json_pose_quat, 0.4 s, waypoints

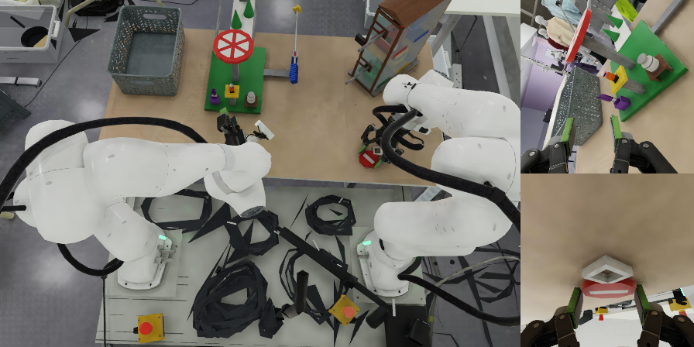R 288 -343 13, -40 41 -82, -72 -69 0, 59. L 353 127 153, 95 26 -19, -4 -50 -87, 42. Camera -239 24 1178, 37 0 -93, 3 -100 1
{"right": {"position": [0.288, -0.343, 0.013], "rotation": [0.116, -0.877, 0.376, 0.276], "gripper": 0.059}, "left": {"position": [0.353, 0.127, 0.153], "rotation": [0.397, -0.708, 0.306, -0.498], "gripper": 0.042}}

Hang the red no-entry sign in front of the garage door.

{"right": {"position": [0.288, -0.343, 0.037], "gripper": 0.019}, "left": {"rotation": [0.396, -0.708, 0.306, -0.498], "gripper": 0.043}}
